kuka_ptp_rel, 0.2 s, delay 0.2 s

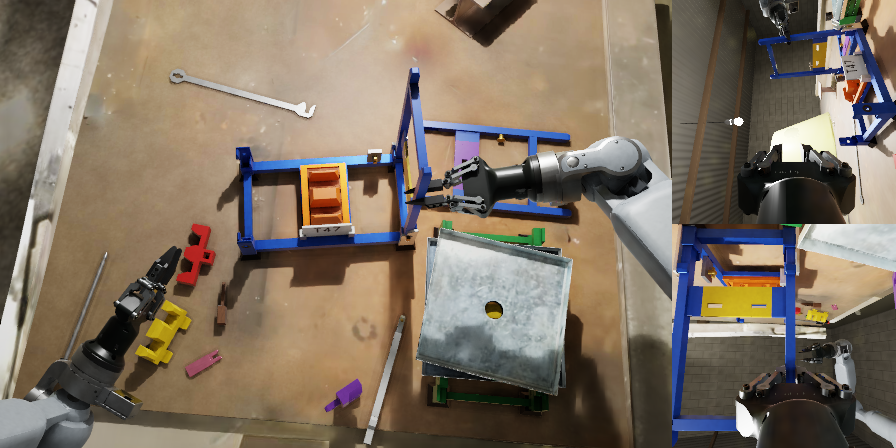R joints 10 50 -72 64 -106 -19 69, 522 -30 230, -14 96 -25, -99 -15 -1, 14. L joints -10 -5 121 -102 20 10 -76, 406 327 207, 87 -48 14, 15 -2 -99, 27. Camera 156 56 1149, 32 3 -95, 8 -100 0

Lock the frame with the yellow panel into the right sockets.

R: GRIP(0.0)
L: GRIP(27.7)
